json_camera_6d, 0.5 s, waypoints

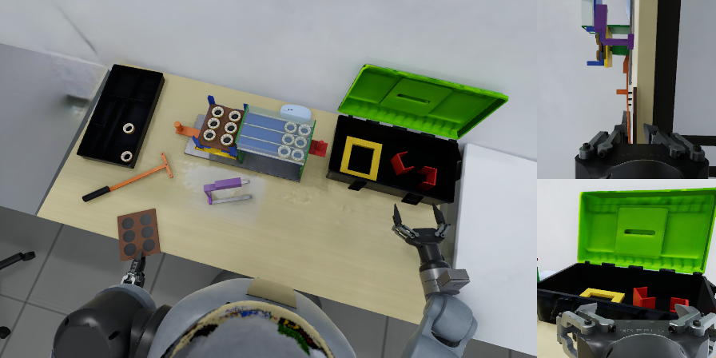R 403 68 852, -2 -84 55, 100 -2 1, 103. L -380 226 921, 18 -94 30, 0 30 95, 26. Camera 948, 0 -31 -95
{"right": {"position": [0.403, 0.068, 0.852], "rotation": [-0.005, -0.546, -0.838, 1.000, -0.021, 0.008], "gripper": 0.103}, "left": {"position": [-0.380, 0.226, 0.921], "rotation": [0.983, 0.176, -0.057, 0.001, 0.305, 0.953], "gripper": 0.026}}

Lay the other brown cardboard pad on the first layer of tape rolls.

{"right": {"position": [0.403, 0.068, 0.852], "rotation": [-0.005, -0.546, -0.838, 1.000, -0.021, 0.008], "gripper": 0.103}, "left": {"position": [-0.380, 0.225, 0.922], "rotation": [0.983, 0.176, -0.058, 0.002, 0.305, 0.952], "gripper": 0.000}}
